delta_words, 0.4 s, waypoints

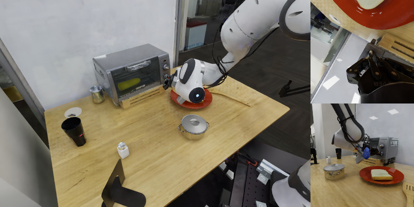R 76 497 814, -27 32 91, -76 51 -40, 14. Camera 615, 0 65 76, 100 0 0

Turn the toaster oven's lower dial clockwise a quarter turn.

R right 2 down 3 away 4 tipnear 1 cw 2 tipleft 1 open 22
